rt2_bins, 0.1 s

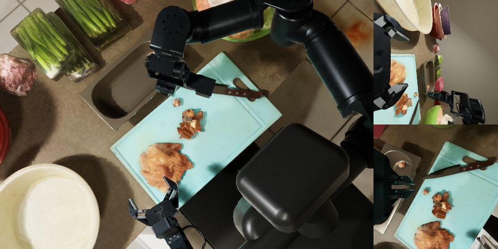R 429 -30 108, 4 0 -100, -48 88 -2, 9. L 260 222 139, 96 -16 -24, -17 -99 -1, 107. Camera 206 108 1012, 11 -11 -99, -68 -73 0

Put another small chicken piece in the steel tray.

0 127 129 128 128 128 128 234 128 128 128 128 128 128 0
